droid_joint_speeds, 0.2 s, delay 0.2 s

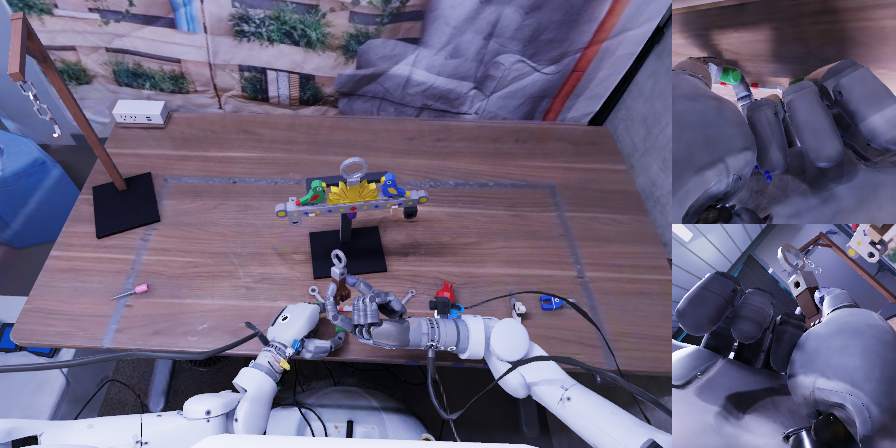R joints -45 -49 -53 -90 -146 -55 -46, 377 25 219, 69 62 38, 72 -65 -25, 15, tips -46 -153 236, -44 -175 237, -19 -135 143, 4 -133 146, 21 -137 140. L joints 40 58 81 -121 5 29 43, 377 19 13, 16 -53 -83, 97 26 1, 11, tips -75 156 213, -77 177 215, -35 141 113, -14 141 110, 7 145 107. Camera 30 10 881, 58 4 -81, 6 -100 0

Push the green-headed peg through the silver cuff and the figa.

[0.64, -0.17, -0.28, 0.07, -0.15, -0.23, -0.02, 1.00, 0.000, 0.000, 0.000, 0.000, 0.000, 0.000, 0.000, 0.000, 0.000, 0.000, 0.000, 0.000, 0.000, 0.000, 0.000, -0.20, 0.89, -0.17, 0.01, -0.17, -1.34, -0.29, 1.00, 0.000, 0.000, 0.000, 0.000, 0.000, 0.000, 0.000, 0.000, 0.000, 0.000, 0.000, 0.000, 0.000, 0.000, 0.000]
